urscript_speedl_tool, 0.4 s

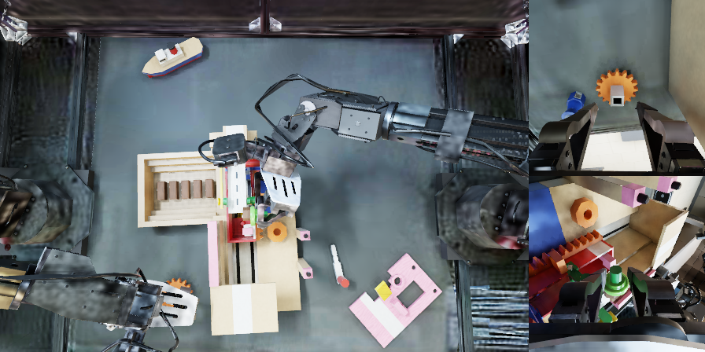R -3 546 1, -37 64 -67, 6 -71 -71, 25. L -183 614 -160, -3 97 -26, 99 -1 -16, 47. Camera 699, 0 99 12, 100 0 0

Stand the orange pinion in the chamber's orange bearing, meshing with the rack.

speedl(in_tool([0.000, 0.000, 0.000, 0.00, 0.00, 0.00]), a=5) # right
rq_move(146) # right
speedl(in_tool([0.000, 0.000, 0.036, 0.00, 0.00, 0.00]), a=5) # left
rq_move(80) # left
